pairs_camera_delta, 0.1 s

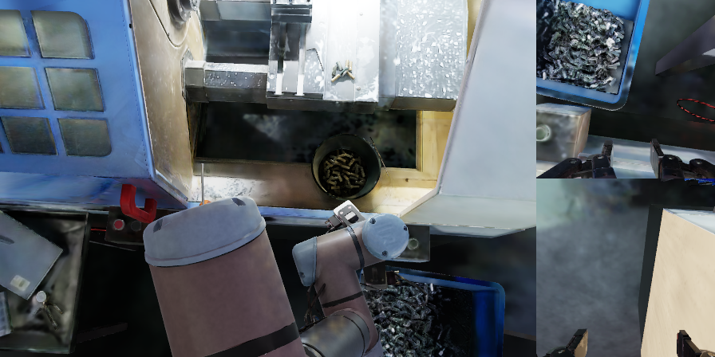R 789 -44 603, 7 -27 96, -100 -3 7, 87. L 211 165 1061, 5 22 97, -100 7 4, 40. Camera 1351, -5 -22 -97

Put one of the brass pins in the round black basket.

L: position x=-81 y=-12 z=-14 rotation rx=-0.4 ry=-1.7 rz=-7.2
